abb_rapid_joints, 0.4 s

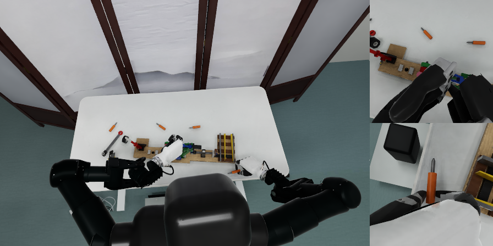R joints 59 -67 -33 108 -88 -33 -4, 281 -272 41, -12 48 -87, 97 25 1, 12, tips -18 144 184, -14 176 188, -25 143 149, -46 148 144, -68 151 138. L joints -86 35 7 -124 148 -33 16, 386 50 206, 55 14 -82, 16 -99 -7, 15, tips 45 122 189, 45 179 195, 49 130 149, 69 135 140, 89 138 130. Camera -7 12 1143, 47 -3 -88, -7 -100 0
T_ROB_R: MoveAbsJ [59.1,-67.0,-32.8,107.8,-87.6,-33.0,-4.1], vmax, fine, tool0;
T_ROB_R: g_MoveTo 11.9;
T_ROB_R: Set_thumb [-17.8,143.5,183.6];
T_ROB_R: Set_index [-13.8,175.7,188.4];
T_ROB_R: Set_middle [-25.0,142.7,149.4];
T_ROB_R: Set_ring [-46.4,147.6,143.6];
T_ROB_R: Set_little [-67.7,150.8,138.2];
T_ROB_L: MoveAbsJ [-86.5,35.3,6.9,-123.5,148.4,-32.7,16.0], vmax, fine, tool0;
T_ROB_L: g_MoveTo 14.6;
T_ROB_L: Set_thumb [44.6,122.4,188.8];
T_ROB_L: Set_index [45.5,178.8,194.6];
T_ROB_L: Set_middle [49.4,130.4,148.5];
T_ROB_L: Set_ring [69.4,134.5,140.3];
T_ROB_L: Set_little [89.4,138.0,129.5];

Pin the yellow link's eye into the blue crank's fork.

T_ROB_R: g_MoveTo 0.0;
T_ROB_R: Set_thumb [-17.8,143.4,183.7];
T_ROB_R: Set_middle [-25.0,142.7,149.3];
T_ROB_L: MoveAbsJ [-105.7,24.9,24.8,-121.7,148.4,-30.4,22.2], vmax, fine, tool0;
T_ROB_L: g_MoveTo 0.0;
T_ROB_L: Set_thumb [44.5,122.3,188.8];
T_ROB_L: Set_index [45.5,178.5,194.6];
